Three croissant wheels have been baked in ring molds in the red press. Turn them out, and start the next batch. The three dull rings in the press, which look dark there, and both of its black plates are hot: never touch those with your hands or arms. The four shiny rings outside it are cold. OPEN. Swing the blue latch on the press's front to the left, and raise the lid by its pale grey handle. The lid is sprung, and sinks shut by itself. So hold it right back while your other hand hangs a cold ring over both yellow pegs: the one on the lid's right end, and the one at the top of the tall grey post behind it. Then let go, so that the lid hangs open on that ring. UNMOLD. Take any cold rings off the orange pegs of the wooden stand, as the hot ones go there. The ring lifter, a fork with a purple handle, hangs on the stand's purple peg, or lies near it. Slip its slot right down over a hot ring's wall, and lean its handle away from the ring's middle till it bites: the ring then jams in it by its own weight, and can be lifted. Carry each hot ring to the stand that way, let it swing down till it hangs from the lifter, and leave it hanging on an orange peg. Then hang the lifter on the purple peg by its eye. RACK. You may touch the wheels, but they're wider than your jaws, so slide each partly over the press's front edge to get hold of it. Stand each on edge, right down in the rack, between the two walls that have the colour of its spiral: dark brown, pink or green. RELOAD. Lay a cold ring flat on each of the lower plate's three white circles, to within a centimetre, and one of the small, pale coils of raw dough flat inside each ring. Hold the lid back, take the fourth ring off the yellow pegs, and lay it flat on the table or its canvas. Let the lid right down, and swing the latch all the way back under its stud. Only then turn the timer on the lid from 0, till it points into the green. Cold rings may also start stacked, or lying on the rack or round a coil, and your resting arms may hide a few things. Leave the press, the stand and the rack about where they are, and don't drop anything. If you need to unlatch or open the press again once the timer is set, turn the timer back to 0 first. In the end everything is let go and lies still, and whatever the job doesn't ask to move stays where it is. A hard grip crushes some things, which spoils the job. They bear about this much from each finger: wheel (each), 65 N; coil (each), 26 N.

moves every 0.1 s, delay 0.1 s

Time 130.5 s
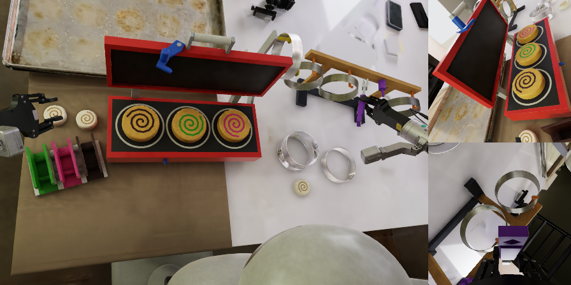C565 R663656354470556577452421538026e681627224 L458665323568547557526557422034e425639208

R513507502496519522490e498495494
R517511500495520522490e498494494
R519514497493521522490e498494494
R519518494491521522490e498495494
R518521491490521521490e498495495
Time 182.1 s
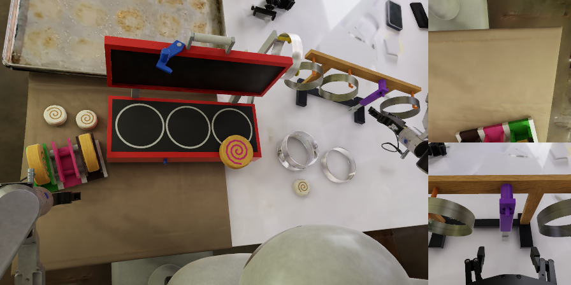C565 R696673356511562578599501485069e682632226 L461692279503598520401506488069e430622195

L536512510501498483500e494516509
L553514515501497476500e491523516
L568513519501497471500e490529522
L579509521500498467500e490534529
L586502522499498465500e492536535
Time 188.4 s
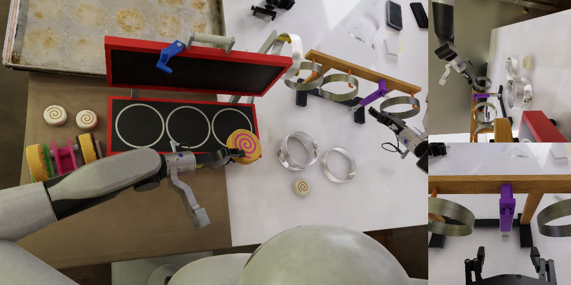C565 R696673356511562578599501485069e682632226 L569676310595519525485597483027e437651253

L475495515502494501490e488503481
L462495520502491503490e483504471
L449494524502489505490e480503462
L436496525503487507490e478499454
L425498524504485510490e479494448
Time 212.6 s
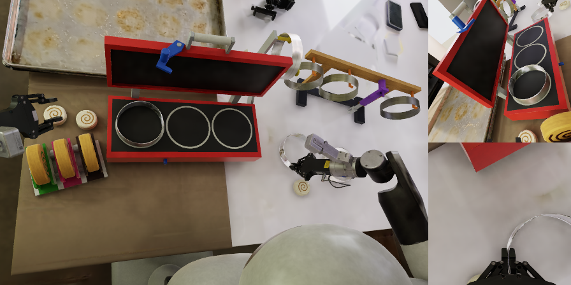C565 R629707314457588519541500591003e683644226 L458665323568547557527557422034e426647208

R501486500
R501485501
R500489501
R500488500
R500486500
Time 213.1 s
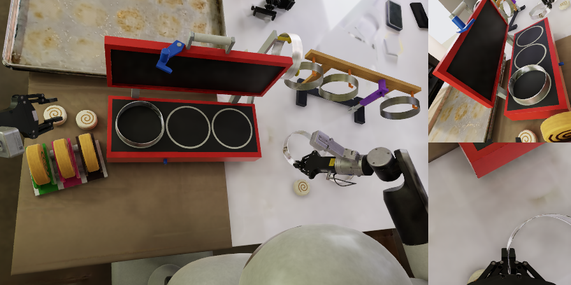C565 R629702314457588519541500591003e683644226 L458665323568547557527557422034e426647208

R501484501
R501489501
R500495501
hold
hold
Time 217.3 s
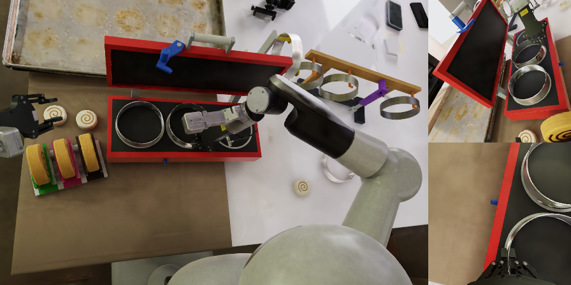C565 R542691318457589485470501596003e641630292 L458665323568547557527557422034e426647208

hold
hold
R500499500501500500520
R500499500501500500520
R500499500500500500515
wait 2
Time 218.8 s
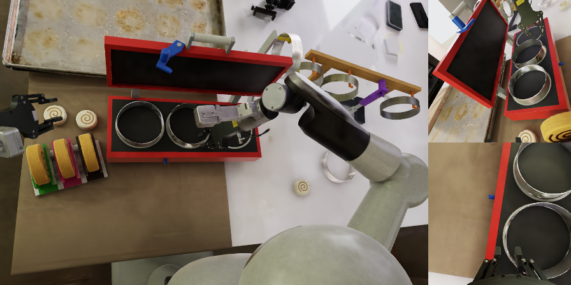C565 R547683319455589491477499597022e647628289 L458665323568547557527557422034e426647208

hold
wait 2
R503500501e502501499
R511501506500503501500e508502495
R523501514500507501500e517504489
R537502519500511501500e524507483
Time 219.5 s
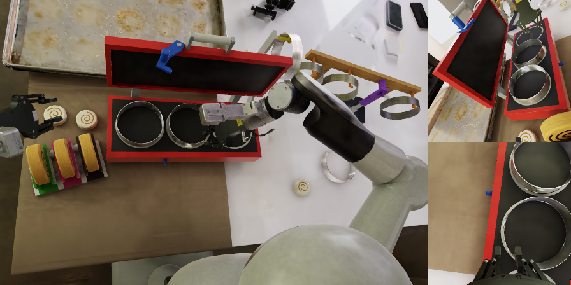C565 R553682323454588494483498599022e653630284 L458665323568547557527557422034e426647208

R548503521500514502500e531509476
R559504522500516502500e535511469
R569506522500518502500e537513463
R577508517500521502500e537514456
R583510511500522502500e535515449
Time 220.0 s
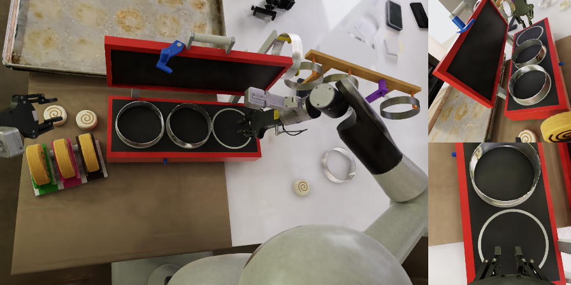C565 R582684334451587508511497599022e667634270 L458665323568547557527557422034e426647208

R587512504500523501500e532515445
R589513496499524501500e527515441
R588514488499524501500e521514438
R586516481499523500500e515513437
R581516474499522500500e509512438
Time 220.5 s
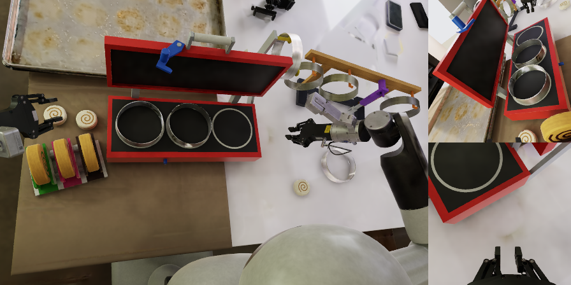C565 R627691333458587526550498587022e680641242 L458665323568547557527557422034e426647208

R574516468498522500500e503511440
R566515465498520500500e498509444
R557513465499518500500e495508450
R548512467499515500500e492506457
R537510471498512500500e492504466
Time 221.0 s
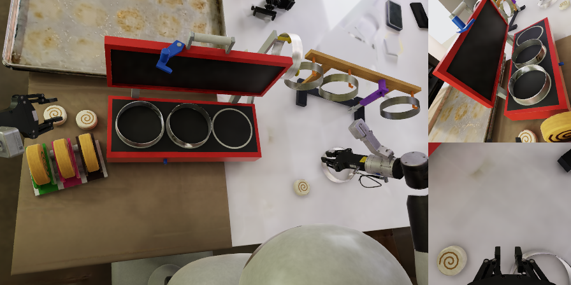C565 R660698318469588537576499565022e682646216 L458665323568547557527557422034e426647208

R526508477498509500500e493503476
R514505486499506500500e495502485
R505502494e498501493
R501501498
hold
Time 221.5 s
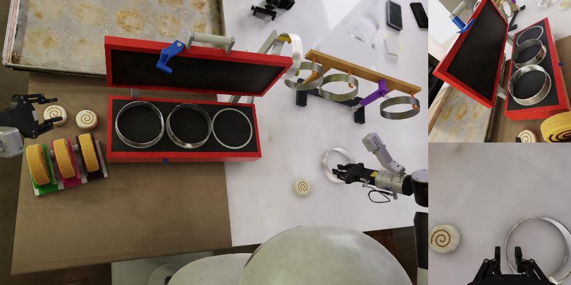C565 R667700312472588538581500559022e680647208 L458665323568547557527557422034e426647208

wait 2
R501514500e500501499
R500538500e499503499
R499542499e499504499
R499522498e500502499
R500504500
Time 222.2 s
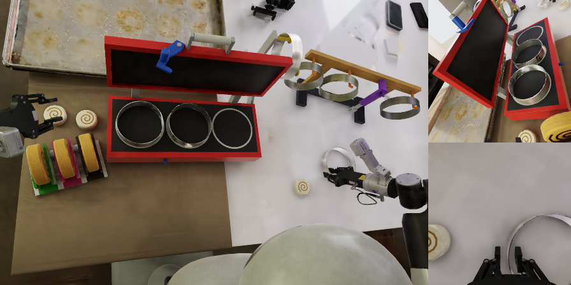C565 R667712311472588538581501558022e680648208 L458665323568547557527557422034e426647208

hold
hold
hold
R500500501501500500479
R500500500501500500479
R500500499500500500489
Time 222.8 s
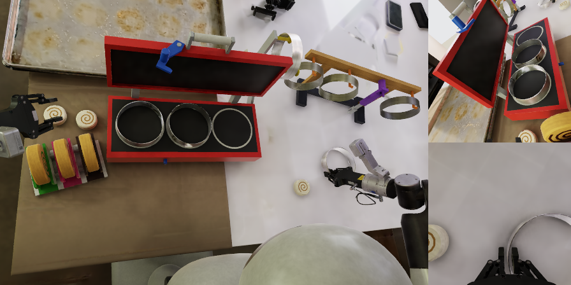C565 R667712312472588538581500558004e680648207 L458665323568547557527557422034e426647208

hold
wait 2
R500494500
R500488500
R500485501
R500490500
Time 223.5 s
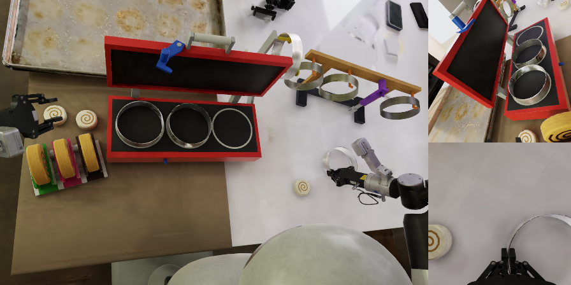C565 R667708312472588539581500558004e680648207 L458665323568547557527557422034e426647208

R501490500
R500488499
R501486500
R500490500
R501490500e501491501
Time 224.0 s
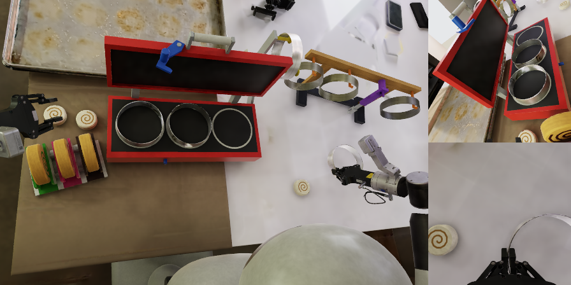C565 R667702312472588539581500558004e680646207 L458665323568547557527557422034e426647208

R500487500e501490501
R501487500
R500491500
R501496500
hold
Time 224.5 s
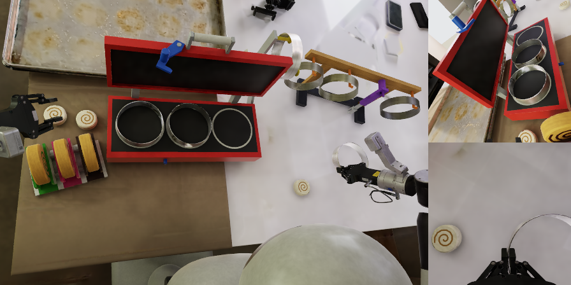C565 R667697312472588539581500558004e680645208 L458665323568547557527557422034e426647208

hold
hold
R491500505500497501498e502500506
R464496518501489504498e506502522
R430491530502479507498e510502541
R405484534503472508498e510500557
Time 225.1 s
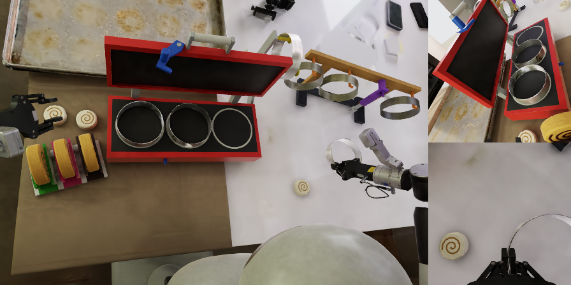C565 R647695319459585533568505573004e681644220 L458665323568547557527557422034e426647208

R393479526502468507498e506495566
R395476514501467504498e500488568
R407478503501470502498e495484562
R428485495500476501498e492485548
R457490494500485500498e493488529
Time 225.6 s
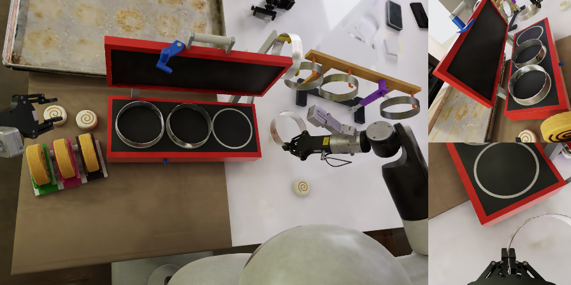C565 R603686321443582508526508596004e681640244 L458665323568547557527557422034e426647208

R483494498501494499498e497494512
R496498500
hold
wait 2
R494498501500498500498e498497506
R478496504501492498498e492491522
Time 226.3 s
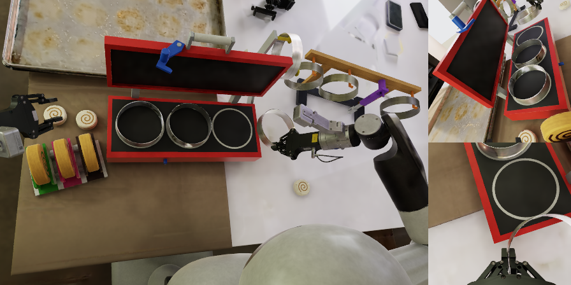C565 R598685321444583506520507598004e676636255 L458665323568547557527557422034e426647208

R460493506502486495498e484483540
R447492504502482493498e475476550
R444493501503482493498e469474549
R452495498503484493498e470477540
R469497498502489495498e478485526
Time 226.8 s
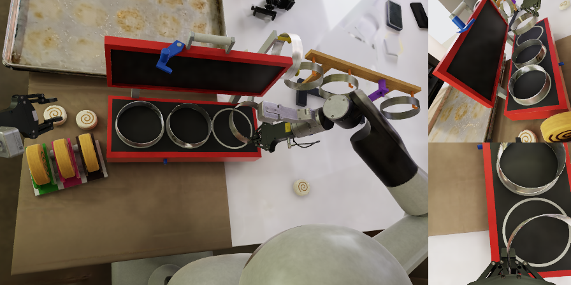C565 R575682321453588495493502600004e668628269 L458665323568547557527557422034e426647208

R487499499501495498498e490493511
R498500500
hold
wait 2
R500510501e501504501
R500528501e502510501
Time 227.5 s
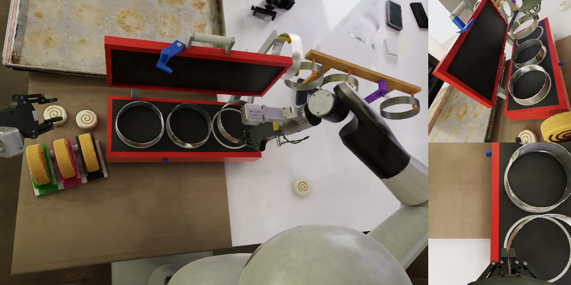C565 R572682321454589495490501600004e664626274 L458665323568547557527557422034e426647208

R501534499e502512501
R502520497e502507500
R501506498
hold
hold
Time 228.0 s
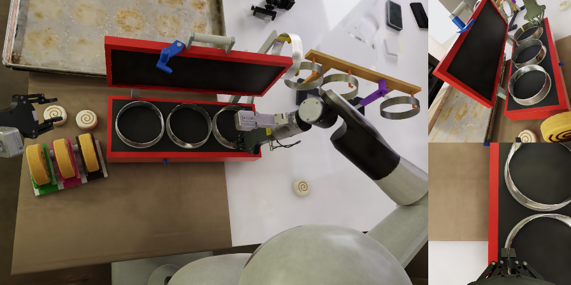C565 R572691320455589494490501600004e664629274 L458665323568547557527557422034e426647208

hold
R501500500500501500540
R500499500500501500540
R500499500499500500540
R500498500500500500538
R500498501500500500525
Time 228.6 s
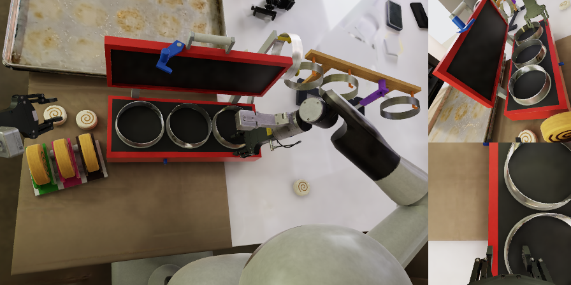C565 R573691320454589494491502600057e664629274 L458665323568547557527557422034e426647208

R499498500500500500512
R500498500
R499498500
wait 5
R503496498501500501500e505503495
R510489492503500504500e515510483
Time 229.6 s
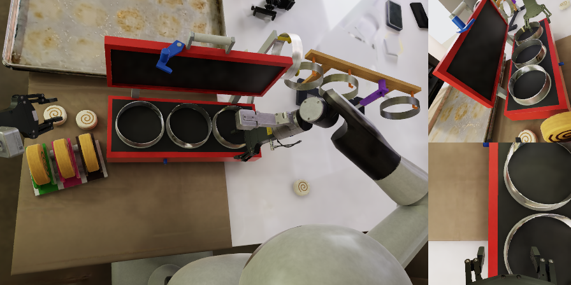C565 R573688320453588495490500600069e667631270 L458665323568547557527557422034e426647208

R520482487506502505500e525518468
R528480485508503505500e528521459
R528482487508504503500e523518459
R521489491506503501500e515511471
R510497496e506505486
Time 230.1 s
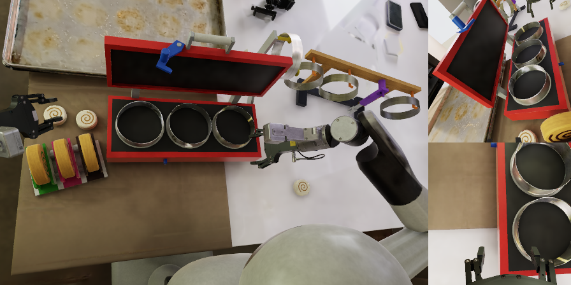C565 R584680314449585507494488599069e675636259 L458665323568547557527557422034e426647208

R503501499
hold
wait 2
R507503500499502501500e503503494
R521510500498506502500e507508480
R541520497496511502500e512512463
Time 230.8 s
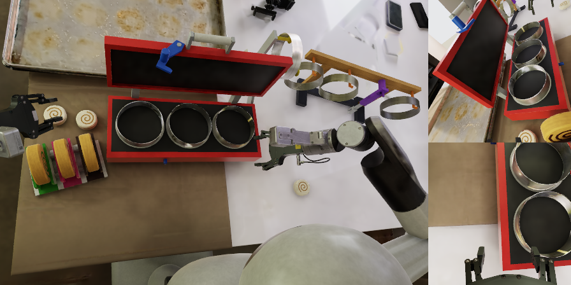C565 R590683314448585509500490599069e679639248 L458665323568547557527557422034e426647208

R559528491495516501500e513513446
R572532483494519499500e510508434
R578533474493520497500e504500429
R578531466493520495500e497490430
R571526462493517493500e492484438
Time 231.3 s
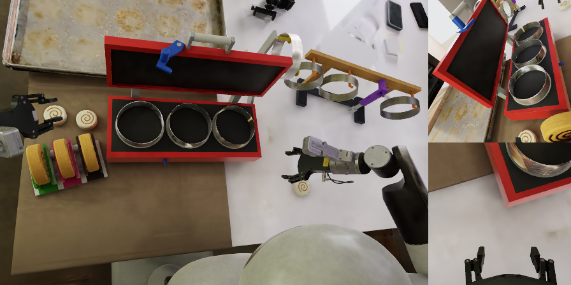C565 R627697305456588517532498595069e682640223 L458665323568547557527557422034e426647208

R556518466494513493500e490483454
R534510477496508495500e492488472
R514504489498504498500e496495488
R503501497
hold
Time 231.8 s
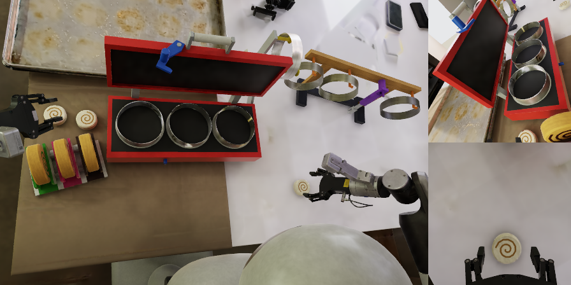C565 R639701298463591517541499591069e680636209 L458665323568547557527557422034e426647208

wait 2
R501512500e501500502
R501534500e501500505
R500539499e502500506
R498521497e501500505
R499505499
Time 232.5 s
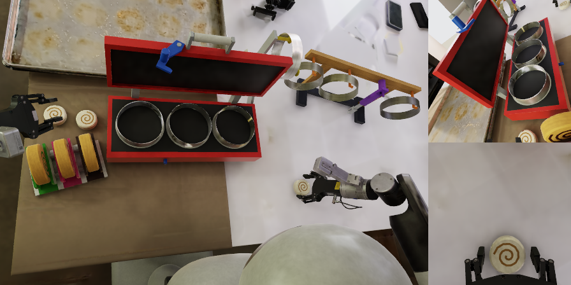C565 R639712297463591517541500591069e680636210 L458665323568547557527557422034e426647208

hold
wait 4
R500500500500500500495
R500500500500500500495
R500500500500500500492
R500500500500500500492
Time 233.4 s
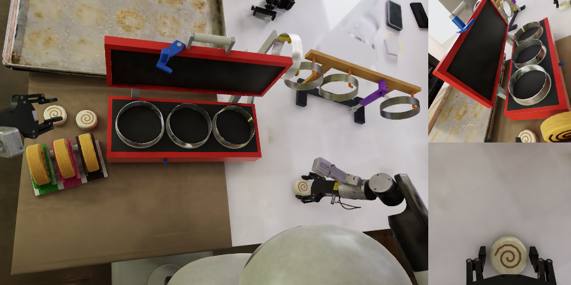C565 R639712297463591517541500591062e680636210 L458665323568547557527557422034e426647208

R500500500500500500492
R500500500500500500492
R500500500500500500492
R500500500500500500492
R500500500500500500493
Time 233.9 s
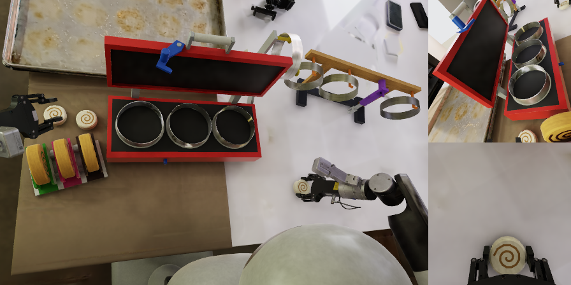C565 R639712297463591517541500591054e680636210 L458665323568547557527557422034e426647208

R500500500500500500495
R500500500500500500495
R500494500500500500506
R500488500
R501485501
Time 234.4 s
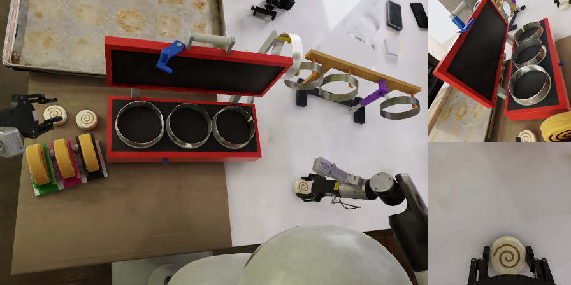C565 R639709297463591516541500591054e680636210 L458665323568547557527557422034e426647208

R501485501
R501490500
R500489500
R500486499
R500484500e499492498
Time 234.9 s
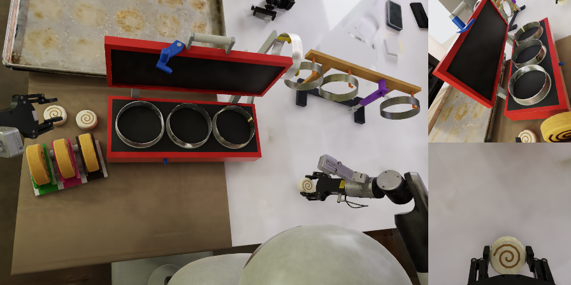C565 R639704297463591516541500591054e680635209 L458665323568547557527557422034e426647208

R501485500e499491499
R502492498
R501497499
hold
hold
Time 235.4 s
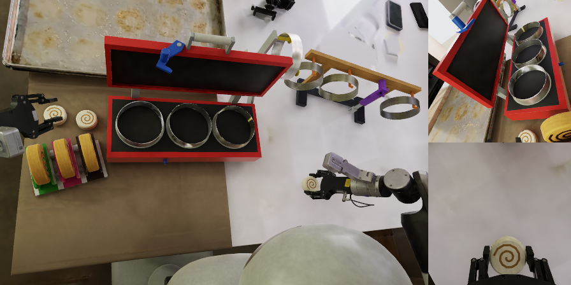C565 R639700298463591517541500591054e680635212 L458665323568547557527557422034e426647208

hold
R496499502500499501500e501502503
R487496512501498502500e505508513
R474493524503495504500e508514527
R461488533504492505500e509518541
R451482539505490505500e508517552
R444476541506488503500e504513560
